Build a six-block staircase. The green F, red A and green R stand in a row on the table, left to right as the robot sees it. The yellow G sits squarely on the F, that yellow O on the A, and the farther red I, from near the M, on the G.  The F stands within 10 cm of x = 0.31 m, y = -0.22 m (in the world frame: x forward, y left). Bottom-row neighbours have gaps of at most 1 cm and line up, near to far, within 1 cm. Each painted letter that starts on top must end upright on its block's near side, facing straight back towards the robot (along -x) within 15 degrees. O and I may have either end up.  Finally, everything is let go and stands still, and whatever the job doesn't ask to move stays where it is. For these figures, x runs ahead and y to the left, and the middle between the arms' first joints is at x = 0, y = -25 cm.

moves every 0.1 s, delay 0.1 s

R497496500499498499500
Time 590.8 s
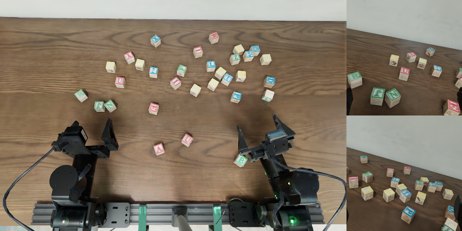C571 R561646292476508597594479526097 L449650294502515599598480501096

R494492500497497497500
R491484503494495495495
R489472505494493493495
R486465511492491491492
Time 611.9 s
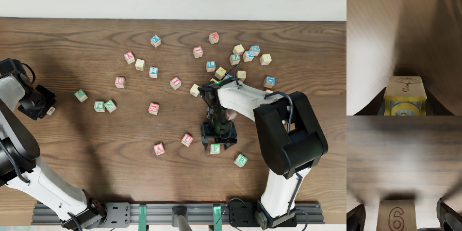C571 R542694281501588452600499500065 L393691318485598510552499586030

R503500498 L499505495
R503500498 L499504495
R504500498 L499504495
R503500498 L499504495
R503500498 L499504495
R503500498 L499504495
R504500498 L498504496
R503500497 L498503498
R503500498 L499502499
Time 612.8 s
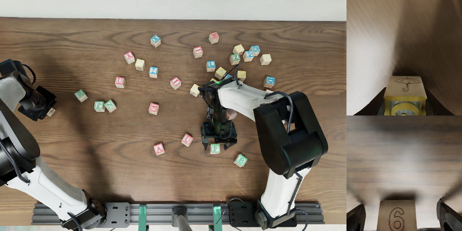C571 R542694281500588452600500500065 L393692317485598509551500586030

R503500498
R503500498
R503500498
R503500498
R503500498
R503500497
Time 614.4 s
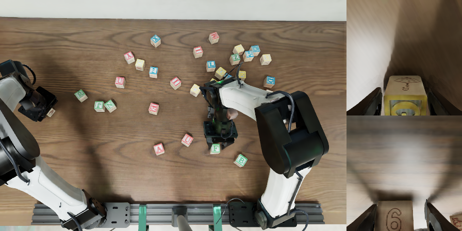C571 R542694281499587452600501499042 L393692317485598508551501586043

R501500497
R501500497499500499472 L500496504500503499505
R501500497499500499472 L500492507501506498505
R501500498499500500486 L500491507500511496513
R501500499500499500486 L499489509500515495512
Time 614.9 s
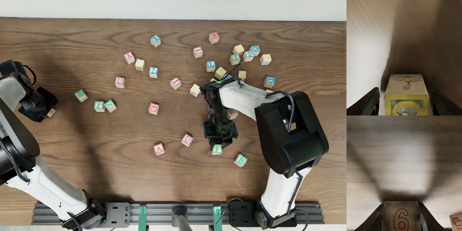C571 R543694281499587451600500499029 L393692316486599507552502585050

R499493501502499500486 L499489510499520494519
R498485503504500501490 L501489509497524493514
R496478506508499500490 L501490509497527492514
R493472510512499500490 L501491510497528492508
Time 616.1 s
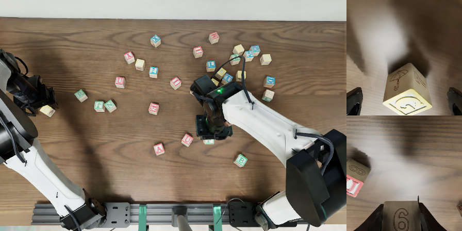C571 R532678290498600492600502502029 L392690316505599484595500532078

R491486519519504499490 L502495508497520499500
R490486518518503499490 L502495508497518499500
R485485523523503500490 L502495508495521500500
R480485528527503501490 L502495508493525500500
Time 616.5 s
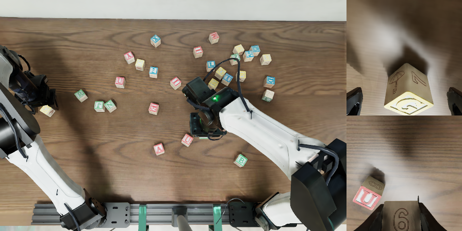C571 R529677294499600506600501501029 L392690316504597478598500518078

R479488530528503499490 L502496507492528500500
R481492529528504498490 L502496507491529501500
R482493530528505497490 L501496506491529501500
R484495529528505497490 L500496506491529502500
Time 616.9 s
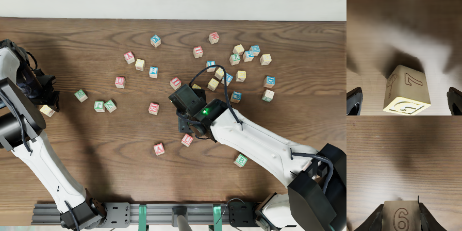C571 R518677304496593536600503503029 L393690316496594467600500490078

R484496530528504496490 L500498506491530503492
R486497528527503495490 L500500505490530503492
R488499526527504495490 L501502503490527504489
R489501524526504496490 L500503502490524504493
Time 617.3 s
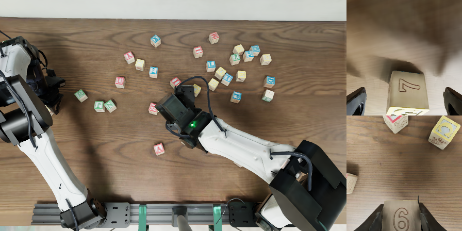C571 R511677312495581558600504503029 L393691316485591461595501467069

R493506520524504495490 L499502500492518503494
R495508518523503494490 L498503497494513502500
R496508517521504494490 L500503498496508501500
R497506517520504495490 L502501499497505500500
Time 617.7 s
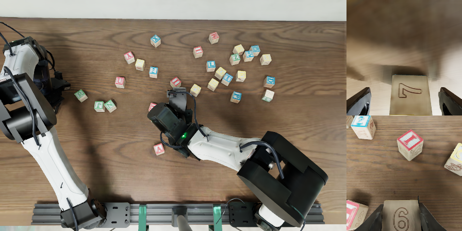C571 R505681319496564577600505502029 L392692316476587458588502453062

R497507514516503496490 L503499501498504499500
R499508510511502495490 L504500502499504499500
R499507507507501495490 L504500503499503499500
R500504506506502497490 L504500502499503499500
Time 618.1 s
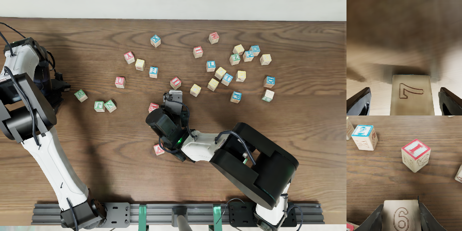C571 R503686323497553585600503501029 L391692316474587457588502452062

R500501507505502499490 L504500503500503499500
R501500507504502499490 L504500503500503499500
R501499508504502500490 L505500502499503499500
R500497508504502500490 L505500501499503499500
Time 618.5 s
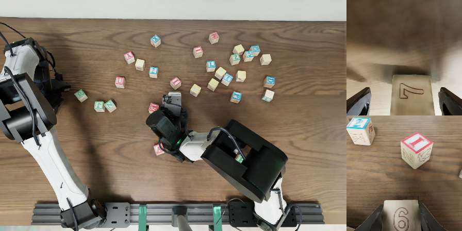C571 R503690324498551586600501501029 L391692316474587457588502452062

R500498507503502500490 L505500502499503499500
R500501506 L505500502499503499500
R500501506 L505500502499503499500
R500500505 L505500502499503499500
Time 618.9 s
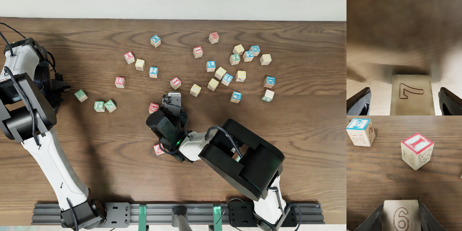C571 R503690324498550587600502501029 L391692316474586457587502452062

R499500505 L505500502499503499500
R500500505 L505500503500503499500
R499500505 L505500503500503499500
R499500504 L505500502499503498500
R499500505 L505499502499503498500
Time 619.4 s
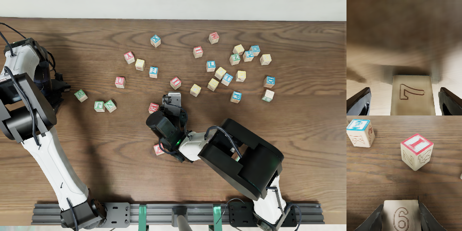C571 R503690325499550587600502501029 L391692316474586457587502452062

R500500505 L505499503500503499500
R499500504 L505500503
R499500504 L505499503
R499500505 L505498502
R500500504 L505498503
R500500504 L505498503
R500500504 L505498503
R499500505 L505498503
R499500505 L505498503
R499500504 L505498503
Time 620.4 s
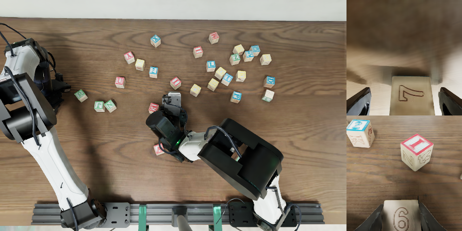C571 R503690325499549587600501500029 L391692315474586457587502451062

R500500503 L504498503
R500500503 L503498502
R500500503 L501499501
R500500503
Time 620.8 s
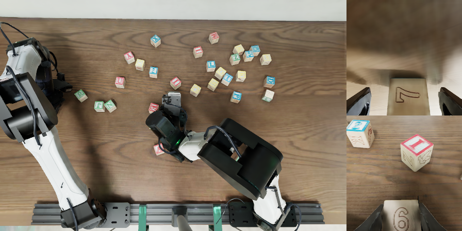C571 R503690325499549587600501500029 L392692316473586457586501450062

R500500503
R499500503 L501498500
R500500503 L501498500
R500500502 L501498501
hold
